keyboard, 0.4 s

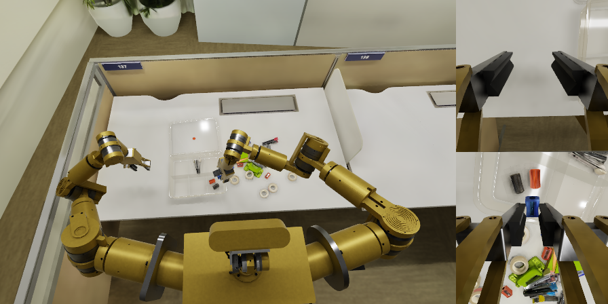R -39 1168 476, -13 97 18, -36 -22 91, 16. L -427 1114 496, 0 99 13, 100 -1 4, 50. Camera 1266, 0 89 47, 100 1 0

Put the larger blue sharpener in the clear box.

R> a12 r4 w4 j2 x16
